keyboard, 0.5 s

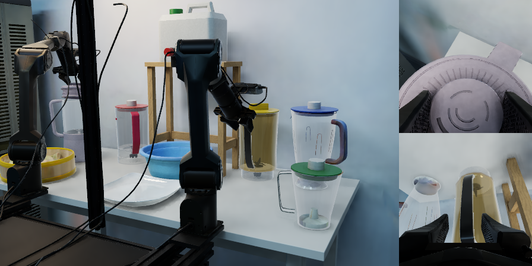R 135 219 1266, 46 72 52, -75 0 66, 48. L -502 101 1663, 2 76 65, 100 0 -4, 49. Camera 421, 0 18 98, 100 1 0

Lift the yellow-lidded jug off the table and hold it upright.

L> d1 f15 w8 x42
